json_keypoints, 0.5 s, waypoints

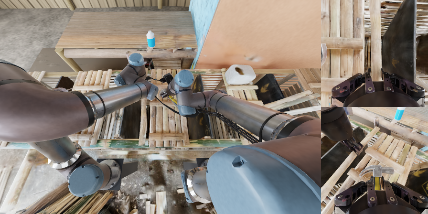R 482 -57 82, 29 18 -94, 53 -85 0, 28. L 542 116 26, 0 0 -100, 0 100 0, 35. Camera 82 -8 760, 41 0 -91, 0 -100 -1
{"right": {"points": [447.4, -78.4, 195.0, 469.6, -36.1, 82.3, 495.0, -77.3, 82.2]}, "left": {"points": [541.3, 116.3, 146.0, 541.5, 143.5, 26.0, 541.6, 88.9, 26.1]}}

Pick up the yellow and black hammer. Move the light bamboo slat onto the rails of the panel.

{"right": {"points": [447.7, -78.4, 197.6, 477.9, -48.1, 85.0, 488.5, -65.3, 85.1]}, "left": {"points": [540.1, 103.9, 145.0, 539.6, 113.9, 25.0, 539.5, 93.4, 25.0]}}
